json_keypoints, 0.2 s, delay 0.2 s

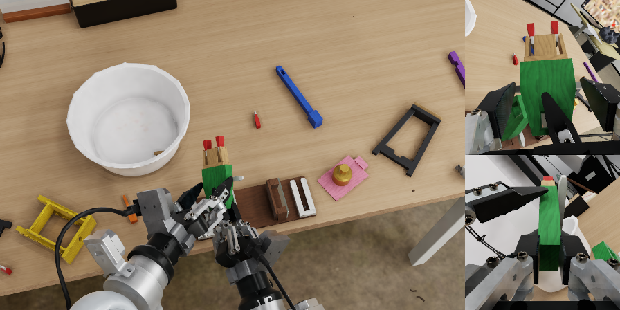R 532 14 164, 99 11 7, 12 -71 -69, 16. L 546 18 176, 69 -64 -34, -32 -69 65, 65. Camera 181 80 1010, 44 -11 -89, -24 -97 0
{"right": {"points": [412.9, 1.3, 156.5, 529.7, 27.0, 177.0, 534.2, 1.4, 152.0]}, "left": {"points": [463.0, 95.3, 216.8, 532.0, -11.0, 204.0, 559.1, 47.7, 148.1]}}

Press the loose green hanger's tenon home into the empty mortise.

{"right": {"points": [412.9, 1.2, 156.5, 530.7, 21.3, 171.5, 533.2, 7.1, 157.6]}, "left": {"points": [431.0, 126.0, 232.9, 500.1, 19.6, 220.4, 527.5, 78.7, 164.3]}}
